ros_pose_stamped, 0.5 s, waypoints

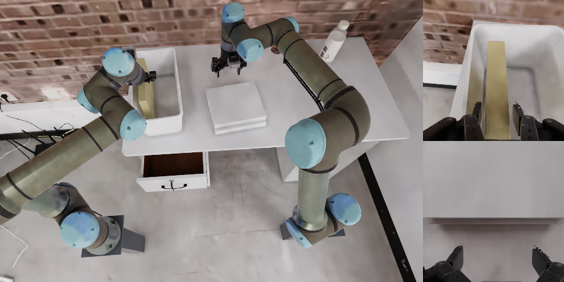R 603 -112 76, 5 1 -100, -11 99 0, 88. L 519 240 161, 53 2 -85, 7 -100 2, 43. Camera -146 10 914, 45 -3 -89, -7 -100 -1
right_pose: {position: {x: 0.6026, y: -0.1119, z: 0.0759}, orientation: {x: -0.056, y: 0.998, z: 0.001, w: 0.025}}
right_gripper: {position: 0.0876}
left_pose: {position: {x: 0.5191, y: 0.2402, z: 0.1611}, orientation: {x: -0.961, y: -0.037, z: -0.274, w: 0.000}}
left_gripper: {position: 0.0435}

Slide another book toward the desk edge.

right_pose: {position: {x: 0.6026, y: -0.1119, z: 0.0761}, orientation: {x: -0.056, y: 0.998, z: 0.002, w: 0.026}}
left_pose: {position: {x: 0.5191, y: 0.2399, z: 0.2292}, orientation: {x: -0.961, y: -0.037, z: -0.273, w: 0.001}}
left_gripper: {position: 0.0433}
